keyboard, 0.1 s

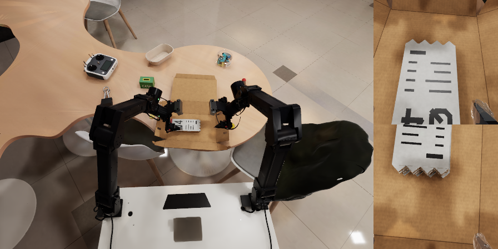R 151 809 533, -56 83 2, 2 0 100, 86. L -26 820 529, 78 63 -1, -2 0 -100, 87. Camera 875, 0 85 53, 100 -1 0

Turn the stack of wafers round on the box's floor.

R> z2 L> a10 w12 q4
